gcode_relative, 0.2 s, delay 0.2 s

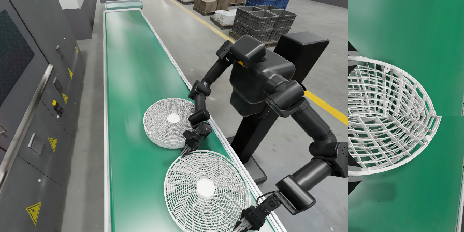R 449 139 90, 67 17 -72, 23 -97 -1, 7. L 339 582 90, 68 17 -72, 24 -97 0, 7. Camera 655 615 973, -20 -66 -72, -95 30 0

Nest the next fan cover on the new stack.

T1 G91 G1 X0.3 Y1.1 Z-4.0 A0.0 B0.0 C0.0 S0.0
T2 G91 G1 X0.5 Y0.3 Z-3.9 A0.0 B0.0 C0.0 S0.0
